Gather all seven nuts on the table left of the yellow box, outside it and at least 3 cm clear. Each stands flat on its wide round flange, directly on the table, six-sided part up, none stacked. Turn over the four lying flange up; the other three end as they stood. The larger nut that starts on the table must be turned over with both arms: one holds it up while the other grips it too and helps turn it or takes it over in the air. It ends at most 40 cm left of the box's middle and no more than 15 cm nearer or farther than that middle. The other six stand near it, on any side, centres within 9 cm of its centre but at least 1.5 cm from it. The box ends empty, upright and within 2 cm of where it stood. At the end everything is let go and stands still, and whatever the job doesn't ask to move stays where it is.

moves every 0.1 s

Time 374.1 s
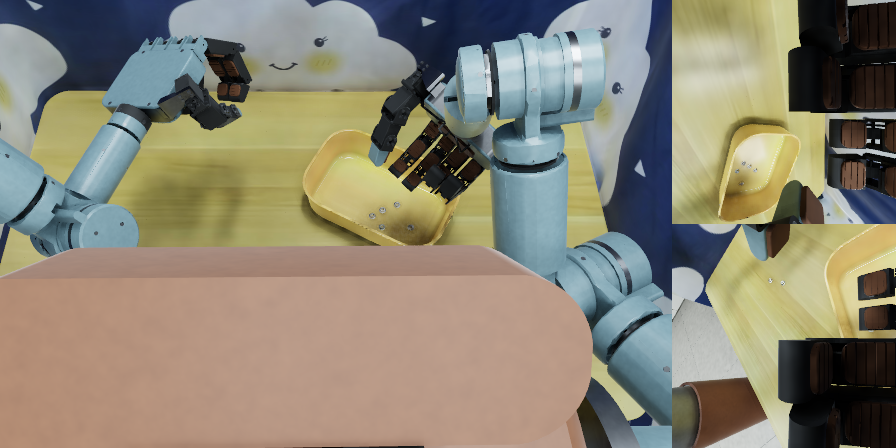C564 R518656347425550456450414487074e553636295 L466650367551586493500508600021e408577315

R500504498500496496511 L488505501501499505500
R500504498500495497505 L488505502500499506500
R500505497500495497500 L488505502500499506500
R500505498501496496500 L488505502501499506500
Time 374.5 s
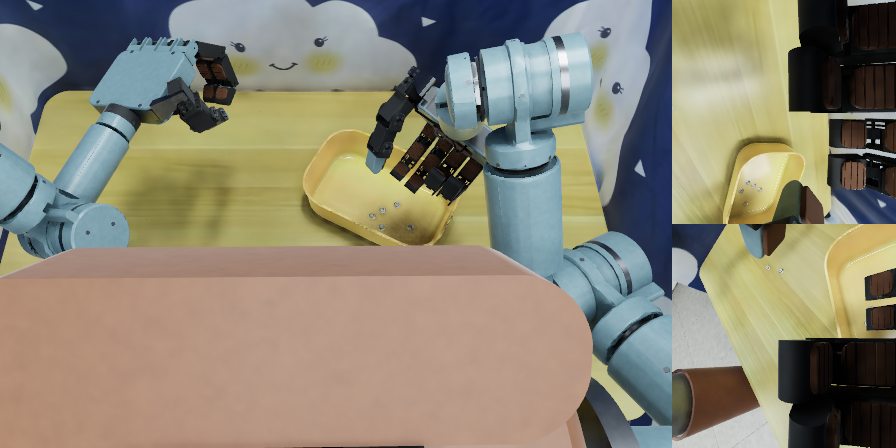C564 R518658346431554451447417483080e553637295 L461652368543590494498507600021e407576315

R500505498501496496500 L488506502501500506500
R500504498500497498500 L492503501501500503500
R500503498500497498512 L492503501501499503500
R500504498501496496512 L489505501500499505500
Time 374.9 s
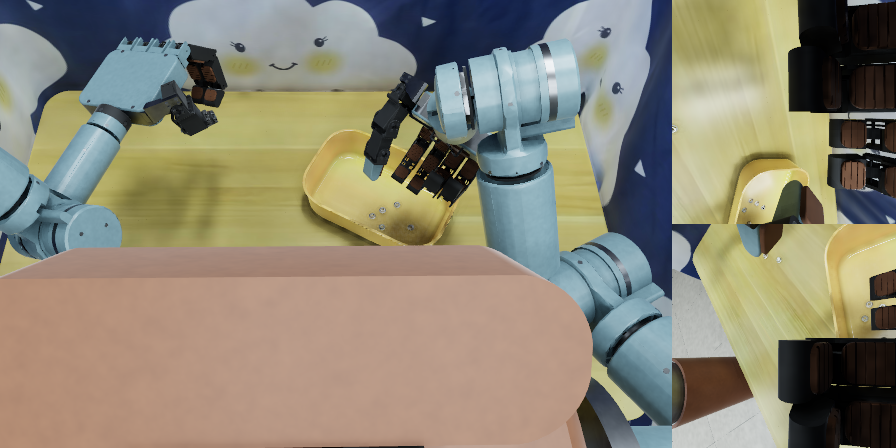C564 R518660345436557448444419480087e553638294 L458654369538593496497506600021e407575315

R500505497501496496505 L488505501500500506500
R500506497500496496500 L488505502501500506500
R500505498500496496500 L488506502501499506500
R500505498500495497500 L488506501501499506500
